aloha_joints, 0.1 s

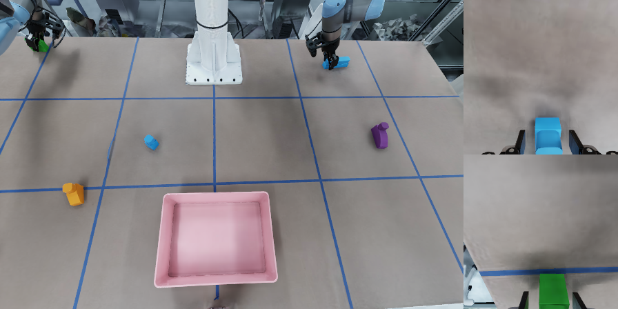R joints -88 -140 107 -55 77 91, -112 -829 24, -3 -53 -85, 100 -6 0, 60. L joints 20 -60 -123 -109 -86 -26, 12 573 20, -6 42 -91, -99 -14 0, 60. Camera 807 6 707, -41 7 -91, 6 100 5
[0.342, -1.053, -2.142, -1.894, -1.502, -0.450, 0.68, -1.542, -2.437, 1.863, -0.959, 1.350, 1.583, 0.68]

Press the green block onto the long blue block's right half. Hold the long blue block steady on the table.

[0.342, -1.053, -2.142, -1.894, -1.502, -0.450, 0.69, -1.542, -2.438, 1.863, -0.958, 1.349, 1.583, 0.68]
